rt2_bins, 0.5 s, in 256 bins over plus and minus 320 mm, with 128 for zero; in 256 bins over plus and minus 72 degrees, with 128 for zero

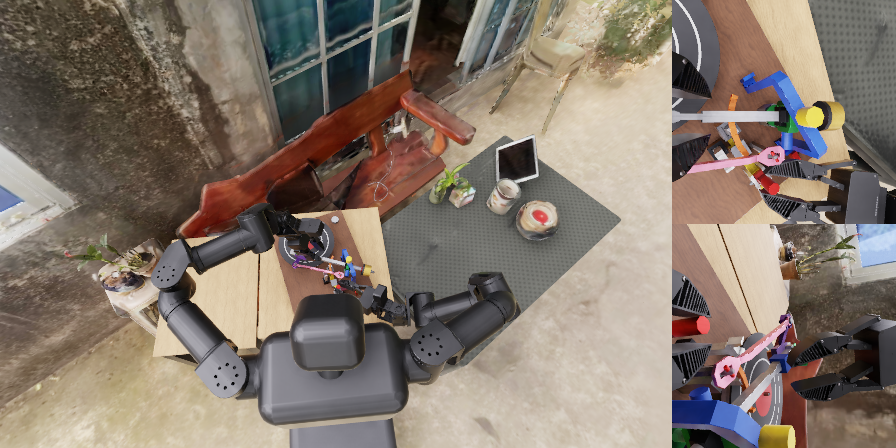R 300 -41 120, 54 82 -17, 82 -56 -10, 21. L 413 21 180, -17 -48 -86, -94 33 0, 30. Camera -93 -20 1300, 49 -3 -87, -9 -100 -2

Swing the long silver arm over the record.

0 128 128 128 128 128 128 202 129 131 138 128 128 128 173
